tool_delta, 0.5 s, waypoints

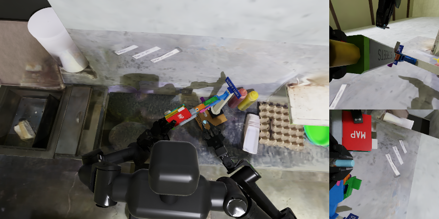R 216 921 265, -45 -1 89, 84 -34 42, 14. L 55 986 307, 69 -56 45, -33 32 89, 32. Camera 1284, 1 94 34, 100 -1 0

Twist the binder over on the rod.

R500500500500500500486 L501489500506499524468
